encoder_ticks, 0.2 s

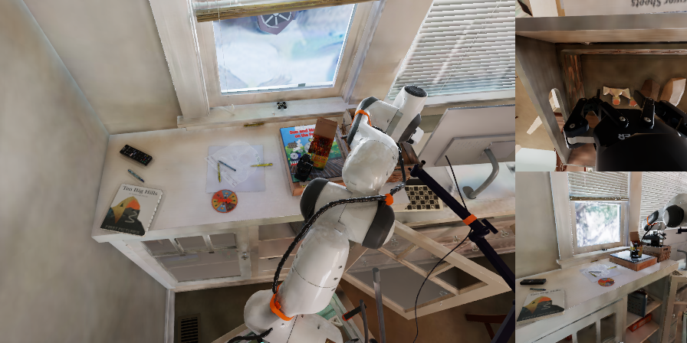R joints -53 36 -10 -75 5 108 47, 348 -626 29, -4 3 -100, 93 -37 -5, 78. Camera -27 113 1013, 47 -25 -84, -47 -88 0
1441,2461,1933,1198,2108,3280,2586,78

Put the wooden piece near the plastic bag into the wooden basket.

1437,2471,1941,1210,2117,3276,2575,77
